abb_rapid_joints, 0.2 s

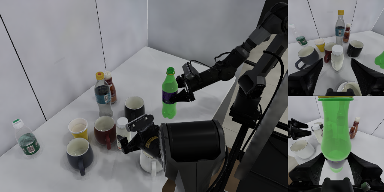R joints 42 76 -15 3 -29 -2, 247 -104 157, 69 56 -47, 63 -78 0, 62. L joints -53 87 -15 -44 -49 18, 274 131 140, 86 -29 -42, -32 -95 0, 81. Camera -41 519 754, 41 -62 -67, -83 -56 0
T_ROB_R: MoveAbsJ [41.6,76.2,-14.8,2.7,-28.8,-2.4], vmax, fine, tool0;
T_ROB_R: g_MoveTo 62.0;
T_ROB_L: MoveAbsJ [-53.2,86.6,-15.0,-43.6,-48.9,18.3], vmax, fine, tool0;
T_ROB_L: g_MoveTo 81.1;

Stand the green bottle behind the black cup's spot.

T_ROB_R: MoveAbsJ [41.6,74.7,-15.4,2.5,-29.6,-2.0], vmax, fine, tool0;
T_ROB_R: g_MoveTo 51.5;
T_ROB_L: g_MoveTo 81.8;
